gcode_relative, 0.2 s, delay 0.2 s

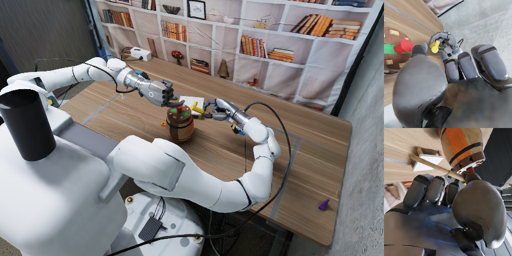R 509 -115 197, -25 75 -61, -91 -39 -10, 8, tips -54 -156 227, -55 -173 228, -28 -136 138, -7 -141 132, 7 -152 120. L 465 -17 274, 81 -46 -35, -35 -88 32, 41, tips -68 141 222, -68 193 222, -32 148 125, -15 158 120, 5 162 111. Camera -231 -439 965, 60 31 -73, 46 -89 0

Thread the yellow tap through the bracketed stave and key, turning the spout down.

T1 G91 G1 X6.0 Y6.3 Z6.8 A1.8 B0.9 C0.2 S0.0
T2 G91 G1 X1.2 Y-0.6 Z3.1 A-0.9 B-0.2 C-0.8 S44.4
